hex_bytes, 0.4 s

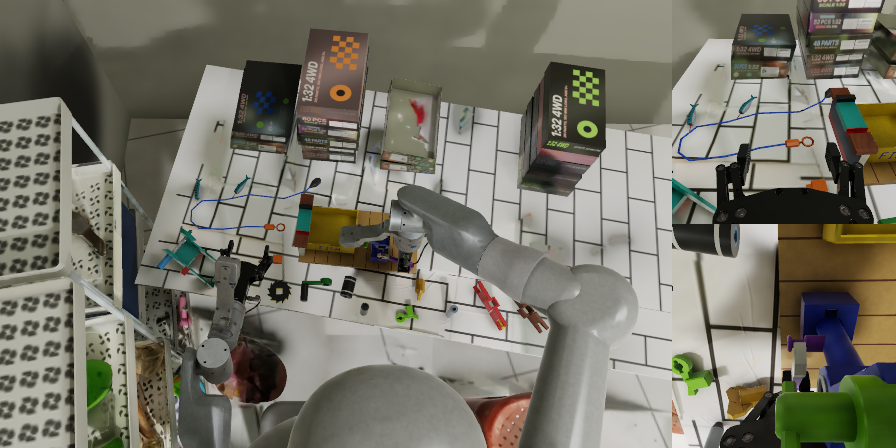R 169 1191 397, 4 100 0, 11 0 99, 7. L -168 1111 394, 14 27 95, 99 0 -15, 69. Camera 1236, 1 93 38, 100 -2 0

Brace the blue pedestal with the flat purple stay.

81D80181381275E7FAFFF800800800800800800000
